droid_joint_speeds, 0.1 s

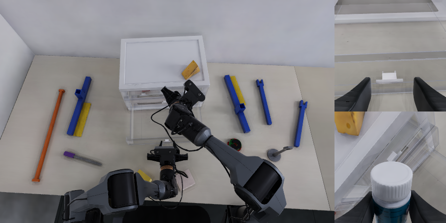R joints 42 105 -88 -39 56 110, 384 -35 217, 65 -5 -76, -55 -72 -42, 36. L joints -80 126 -52 -91 -60 24, 263 5 39, 88 4 -48, 5 -100 1, 45. Camera 10 -6 937, 41 2 -91, 5 -100 0

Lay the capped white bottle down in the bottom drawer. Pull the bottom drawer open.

[-0.22, 0.05, 0.08, 0.56, -0.04, 0.00, 1.00, -0.28, -0.44, 0.23, -0.24, 0.04, 0.16, 0.51]
